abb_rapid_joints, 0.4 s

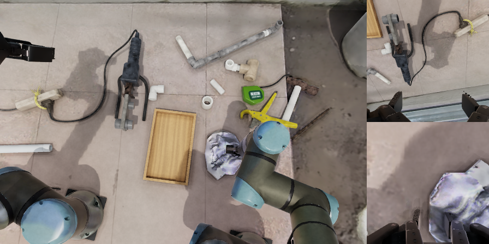R joints 81 -99 146 -138 -91 -18, 316 -200 19, 0 0 -100, -15 99 0, 38. L joints 73 -127 113 -103 -81 -15, 369 350 397, 46 2 -89, -2 100 2, 88. Camera 170 -29 885, 24 6 -97, 23 -97 0
T_ROB_R: MoveAbsJ [80.7,-98.6,146.3,-138.1,-90.8,-17.5], vmax, fine, tool0;
T_ROB_R: g_MoveTo 37.7;
T_ROB_L: MoveAbsJ [73.0,-127.1,112.8,-102.6,-81.4,-15.1], vmax, fine, tool0;
T_ROB_L: g_MoveTo 87.6;

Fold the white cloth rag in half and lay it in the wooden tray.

T_ROB_R: MoveAbsJ [80.7,-98.8,146.2,-137.9,-90.8,-18.1], vmax, fine, tool0;
T_ROB_R: g_MoveTo 0.2;
